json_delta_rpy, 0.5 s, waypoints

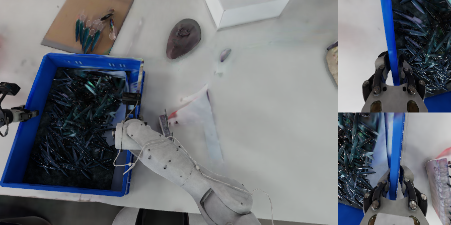R 481 147 82, 47 19 -86, 10 -98 -16, 21. L 481 570 82, 47 -19 -86, -10 -98 16, 22. Camera 231 -16 916, 34 3 -94, 9 -100 0

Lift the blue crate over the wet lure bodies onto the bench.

{"right": {"position": {"x": 5.9, "y": 1.2, "z": -15.1}, "rotation": {"roll": 0.3, "pitch": -1.1, "yaw": 0.0}, "grip": 0.00}, "left": {"position": {"x": 4.2, "y": 5.6, "z": -14.3}, "rotation": {"roll": 0.1, "pitch": -0.9, "yaw": 0.8}, "grip": 0.00}}
